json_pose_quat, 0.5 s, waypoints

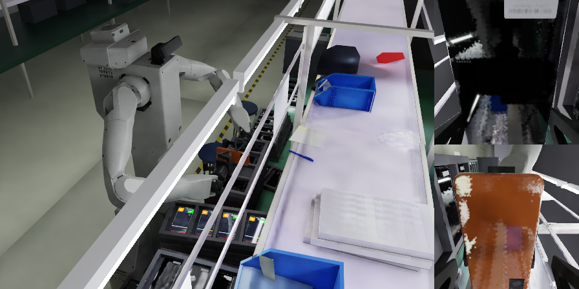R 429 -2 480, -1 100 0, -1 0 100, 88. L 454 44 474, 1 -100 -1, -1 1 -100, 78. Camera 921 -1433 1603, -30 77 -56, 93 36 0
{"right": {"position": [0.429, -0.002, 0.480], "rotation": [0.000, 0.009, -0.706, -0.708], "gripper": 0.088}, "left": {"position": [0.454, 0.044, 0.474], "rotation": [0.000, 0.007, -0.712, 0.702], "gripper": 0.078}}

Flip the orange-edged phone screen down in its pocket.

{"right": {"position": [0.425, 0.001, 0.478], "rotation": [0.002, 0.006, -0.707, -0.707], "gripper": 0.090}, "left": {"position": [0.454, 0.044, 0.476], "rotation": [-0.003, 0.008, -0.712, 0.702], "gripper": 0.064}}
